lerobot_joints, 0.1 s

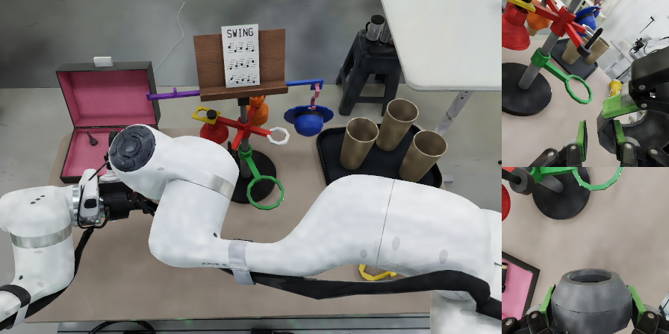R joints 28 18 39 -88 -28 104 141, 382 131 247, 27 -7 -96, -90 -38 -22, 83. L joints -16 -27 8 -157 -90 120 85, 403 151 232, 23 -94 -26, -64 -35 68, 33. Camera -1 -8 982, 54 0 -84, -2 -100 -1
{"right_j1.pos": 27.7, "right_j2.pos": 17.9, "right_j3.pos": 38.6, "right_j4.pos": -88.3, "right_j5.pos": -27.5, "right_j6.pos": 103.8, "right_j7.pos": 140.8, "right_grip.pos": 95, "left_j1.pos": -16.2, "left_j2.pos": -26.5, "left_j3.pos": 7.9, "left_j4.pos": -156.6, "left_j5.pos": -90.3, "left_j6.pos": 119.7, "left_j7.pos": 84.6, "left_grip.pos": 38}

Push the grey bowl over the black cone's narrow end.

{"right_j1.pos": 27.8, "right_j2.pos": 18.1, "right_j3.pos": 38.6, "right_j4.pos": -88.1, "right_j5.pos": -27.5, "right_j6.pos": 103.7, "right_j7.pos": 140.9, "right_grip.pos": 49, "left_j1.pos": -14.3, "left_j2.pos": -28.9, "left_j3.pos": 9.6, "left_j4.pos": -157.9, "left_j5.pos": -86.7, "left_j6.pos": 117.9, "left_j7.pos": 83.2, "left_grip.pos": 37}
